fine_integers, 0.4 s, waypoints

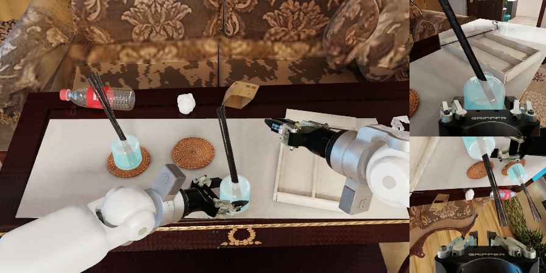R 656 -116 248, 76 53 -37, -43 84 33, 15. L 643 -52 36, 51 -71 -49, -81 -59 0, 68. Camera 8 -3 886, 69 2 -72, 1 -100 -2
65585,-11580,24779,-2517,19927,6351,1547,64321,-5153,3568,21168,-10841,12365,6785

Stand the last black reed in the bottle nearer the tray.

67692,-16934,22351,1260,20238,7336,1624,64237,-5103,3274,21223,-10867,12294,5790
